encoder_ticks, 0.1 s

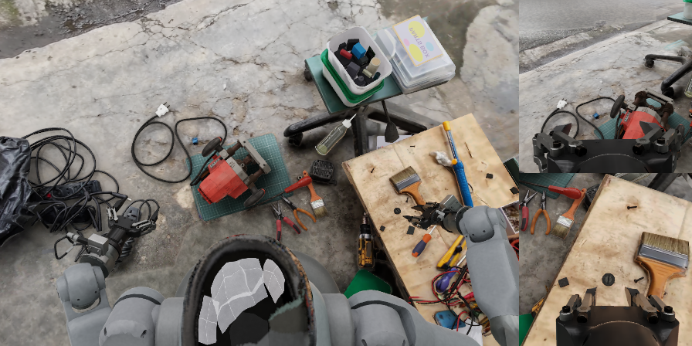R joints -98 24 50 91 17 -23 -53, 325 -493 231, 29 28 -91, 70 -71 0, 40. L joints 109 -80 -76 -137 -12 35 47, 303 331 408, 79 -23 -57, -29 -96 -2, 97. Camera 54 -8 1506, 30 1 -95, 2 -100 0
928,2322,2613,3084,2246,1788,1449,40,3286,1137,1185,491,1908,2441,2585,97

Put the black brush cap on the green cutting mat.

986,2324,2539,3067,2245,1789,1471,39,3286,1137,1185,491,1908,2441,2585,97
